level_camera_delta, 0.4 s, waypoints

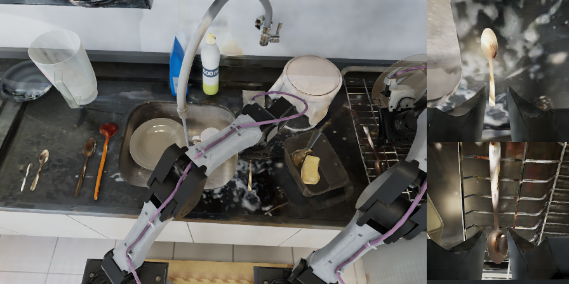R 487 702 380, 2 93 36, 100 -5 6, 25. L 132 793 369, 7 97 25, 100 -5 -7, 25. Camera 849, 1 88 48, 100 -1 0

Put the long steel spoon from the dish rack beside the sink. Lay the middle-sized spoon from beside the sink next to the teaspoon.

R501548499489500508501 L491550495492498510501
